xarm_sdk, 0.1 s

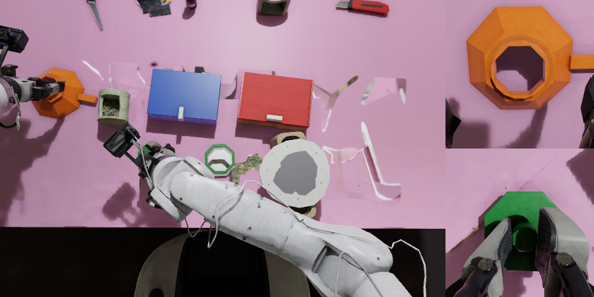R 366 178 31, 37 44 -82, 76 -65 0, 19. L 521 427 89, 49 -9 -87, -17 -99 1, 98. Camera 229 3 925, 17 0 -98, 2 -100 0
right.set_servo_cartesian([366.4, 178.0, 31.2, -179.8, -35.1, 49.6])
right.set_gripper_position(133)
left.set_servo_cartesian([521.1, 426.6, 89.1, 179.6, -30.0, -9.7])
left.set_gripper_position(693)

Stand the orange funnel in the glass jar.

right.set_servo_cartesian([366.4, 178.1, 31.3, -179.9, -35.2, 49.7])
right.set_gripper_position(73)
left.set_servo_cartesian([521.9, 426.8, 74.2, 179.8, -29.9, -9.7])
left.set_gripper_position(701)
